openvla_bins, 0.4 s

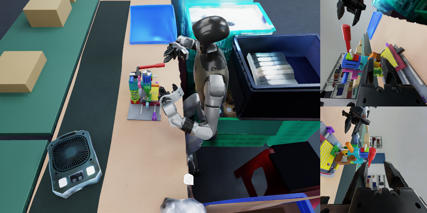R 25 -244 1079, -56 64 -52, 1 -62 -78, 34. L 14 -85 1070, -19 -58 79, 44 67 60, 17. Camera 948, 0 -61 -79

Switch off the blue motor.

128 128 128 128 128 128 105 124 119 115 137 122 129 56
